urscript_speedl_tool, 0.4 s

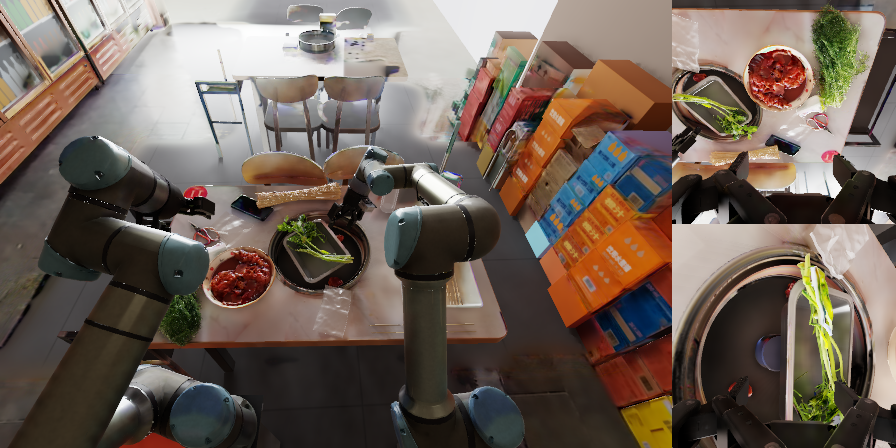R 29 911 751, -39 87 -31, -77 -49 -40, 88. L -329 551 491, -1 88 48, -100 0 -2, 88. Camera 1036, 2 76 65, 100 -2 0

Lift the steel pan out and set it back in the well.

speedl(in_tool([0.012, 0.000, 0.037, 0.00, 0.00, 0.00]), a=5) # right
rq_move(122) # right
speedl(in_tool([0.000, 0.000, 0.000, 0.00, 0.00, 0.00]), a=5) # left
rq_move(0) # left
